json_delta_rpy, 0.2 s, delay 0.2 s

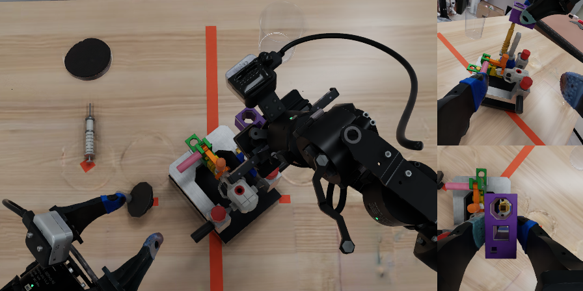R 345 -60 199, 39 30 -87, 62 -78 0, 26. L 234 88 209, 62 -77 -14, -71 -63 32, 69. Camera 129 -4 816, 30 -1 -95, -4 -100 0

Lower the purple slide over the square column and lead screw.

{"right": {"position": {"x": 0.3, "y": 0.2, "z": -3.0}, "grip": 0.00}, "left": {"grip": 0.74}}
